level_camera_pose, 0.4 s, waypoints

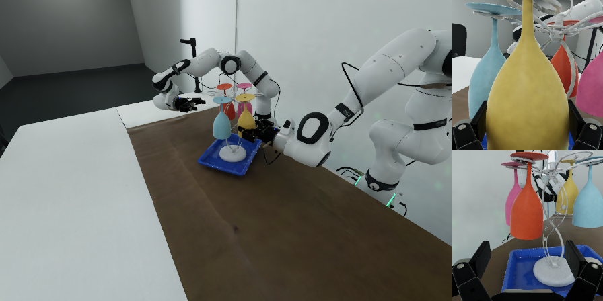R -140 400 997, 89 -11 -44, -44 7 -90, 87. L 80 380 729, -72 -3 70, 70 -9 71, 80. Camera 616, 0 58 81, 100 1 0
R465600499589489456456507410087 L520595432428497570570491571080

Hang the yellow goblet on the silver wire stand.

R465600499589489456457506410088 L520595432429497570570491571040
